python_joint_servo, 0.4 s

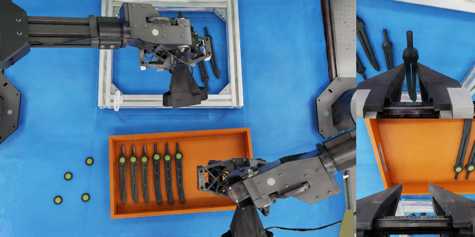R joints 26 9 12 -6 72 -65, -143 -121 122, 12 -1 -99, -5 100 -2, 38. L joints 10 29 -11 10 74 86, 116 1 83, 16 6 -99, -19 98 3, 12. Camera -162 16 787, 19 -4 -98, 1 -100 4
right.servo_j([0.450, 0.165, 0.207, -0.100, 1.261, -1.133])
right.gripper.move(0.038)
left.servo_j([0.168, 0.512, -0.192, 0.171, 1.285, 1.505])
left.gripper.move(0.012)

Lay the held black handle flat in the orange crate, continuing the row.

left.servo_j([0.145, 0.491, -0.242, 0.165, 1.355, 1.319])
left.gripper.move(0.000)
